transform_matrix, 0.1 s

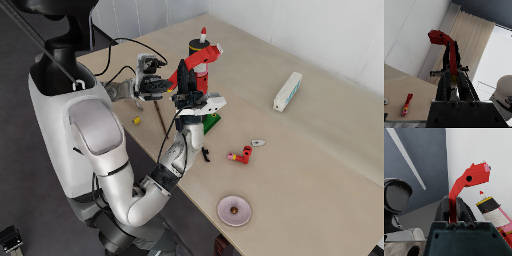R 234 -69 286, 26 57 78, 92 10 -38, 11. L 209 -48 231, 30 -81 50, -92 -10 38, 11. Camera -66 -547 624, 40 61 -69, 83 -56 0
right matrix: 0.294 0.921 0.256 0.234 -0.817 0.103 0.568 -0.069 0.497 -0.376 0.782 0.286; gripper: 0.011
left matrix: 0.253 -0.921 0.297 0.209 0.573 -0.105 -0.813 -0.048 0.780 0.376 0.501 0.231; gripper: 0.011

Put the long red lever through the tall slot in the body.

right matrix: 0.309 0.919 0.247 0.233 -0.811 0.119 0.572 -0.067 0.496 -0.377 0.782 0.286; gripper: 0.000
left matrix: 0.257 -0.919 0.298 0.209 0.565 -0.107 -0.818 -0.049 0.784 0.378 0.492 0.230; gripper: 0.024
